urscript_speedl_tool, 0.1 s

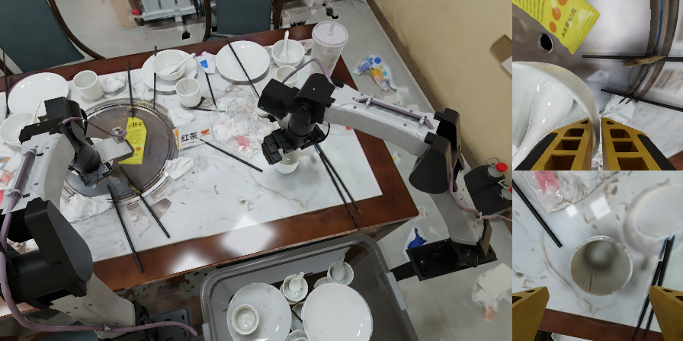R 88 702 411, -8 99 12, 88 1 48, 93. L -395 704 348, -15 97 18, 61 23 -76, 5. Camera 811, 0 90 45, 100 0 0

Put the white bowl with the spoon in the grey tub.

speedl(in_tool([0.001, -0.001, 0.037, -0.02, -0.06, 0.01]), a=5) # right
rq_move(0) # right
speedl(in_tool([0.009, 0.032, -0.008, 0.01, 0.03, 0.08]), a=5) # left
rq_move(255) # left
